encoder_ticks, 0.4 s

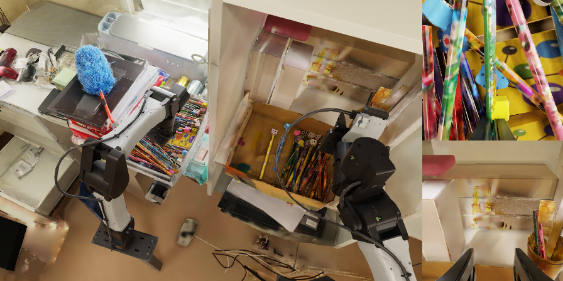R joints 31 66 85 -27 32 5, 339 -213 460, 99 -3 -13, -3 -100 -1, 31. L joints -11 102 92 -79 -12 -81, 331 282 145, 4 20 -98, 94 -33 -3, 6. Camera -97 -2 962, 50 13 -86, 28 -96 2
2398,2802,3019,1735,2414,2104,31,1924,3214,3091,1149,1914,1126,6

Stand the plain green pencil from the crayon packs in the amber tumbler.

2398,2802,3019,1735,2414,2104,32,1946,3200,3209,1024,1926,1149,0
